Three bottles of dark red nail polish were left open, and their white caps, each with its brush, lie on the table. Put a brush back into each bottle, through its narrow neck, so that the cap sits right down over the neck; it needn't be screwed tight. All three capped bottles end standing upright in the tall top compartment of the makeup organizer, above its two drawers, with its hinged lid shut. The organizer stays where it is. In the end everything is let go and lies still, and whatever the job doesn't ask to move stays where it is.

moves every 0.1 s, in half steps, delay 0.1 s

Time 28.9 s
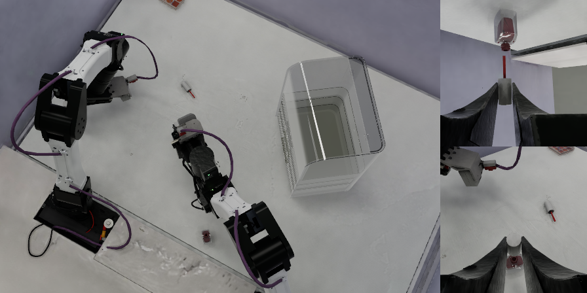C571 R473837381454513588589500546015 L400845395450584477536496407015

R491514508
R491512508
R492512507
R496512500
R497508499
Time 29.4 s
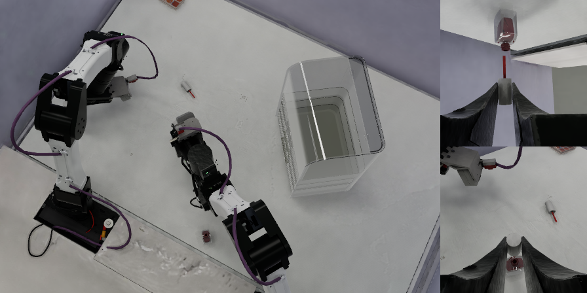C571 R472838382454514588589499546015 L400845395450584477536496407015

R499504498
hold
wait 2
R503500501 L501506497498502501490
L501512497494502501490
R504500500500502500490 L501514497494502501490
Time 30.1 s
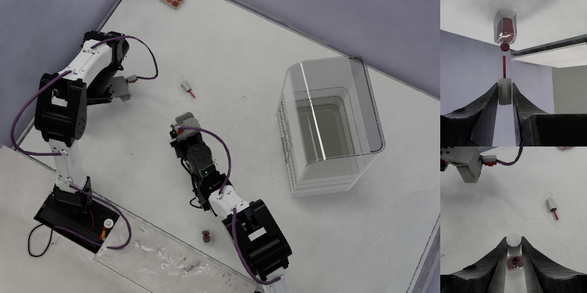C571 R472839381454515588589499546015 L400846395450583477536496407015

R504500500 L500518500492502502490
R504502500 L500524500490502503490
L500526500488502503490
L500526500488502503490
L500522500490502503490
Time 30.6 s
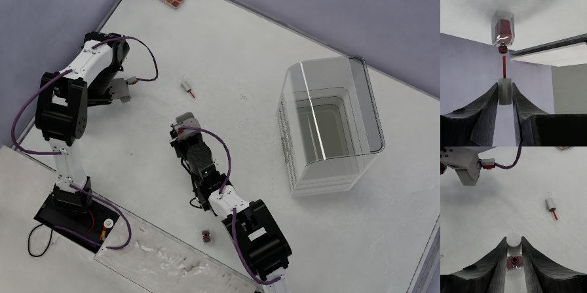C571 R472839382455515588589499546015 L399847394449582475536494407015

L501516502494502501490
L501516502494502501490
L501516502494502501490
L501514502494502501490
L503514501
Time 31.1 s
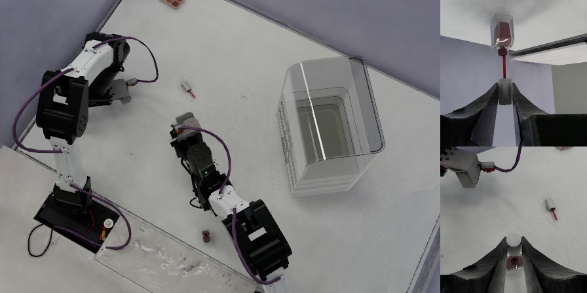C571 R472839382455515588589499546015 L399848395448581474536493407015

L504512500
L504506500
L504500500
L504500500
hold
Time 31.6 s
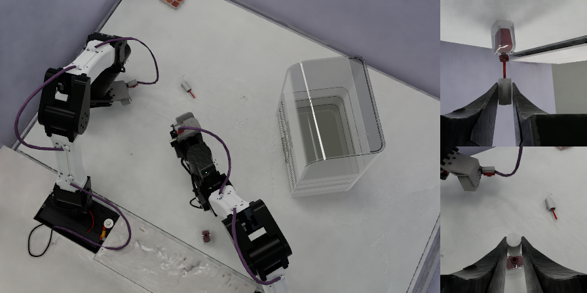C571 R472839381455515588589499546015 L399849395448581473536492407015

hold
hold
hold
R500502500 L500510500503500498490
R500506500499500498490 L498520501508500498490
R500508500 L497522499508500498490
